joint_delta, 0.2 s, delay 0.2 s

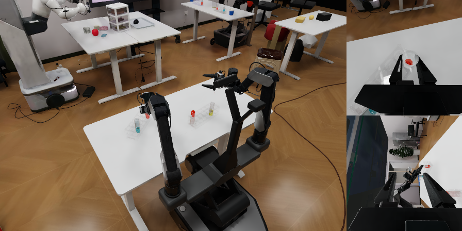R joints 12 95 -34 -63 29 89, 386 -171 258, 75 67 -1, -1 0 -100, 63. L joints -15 124 -72 -19 -1 0, 523 190 95, 78 -22 -58, -27 -96 1, 29. Camera -539 693 995, 64 -43 -64, -56 -83 0

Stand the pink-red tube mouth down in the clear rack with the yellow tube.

R640512485507365494501 L501464436595497501471
